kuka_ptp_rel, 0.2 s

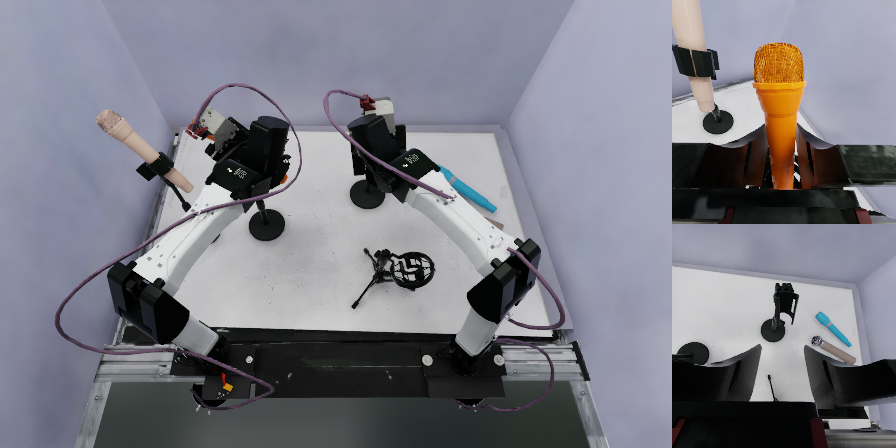R joints 39 100 103 -42 38 16, 412 -95 305, 86 -8 -50, 0 -99 16, 66. L joints -30 88 89 -33 -69 -58, 407 241 355, 73 66 -19, 66 -60 45, 34. Camera -156 9 966, 50 0 -87, 0 -100 0

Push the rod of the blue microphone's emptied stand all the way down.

R: PTP_REL {A1 1.75, A2 3.37, A3 5.09, A4 -2.16, A5 3.11, A6 2.26}
R: GRIP(66.6)
L: GRIP(0.0)
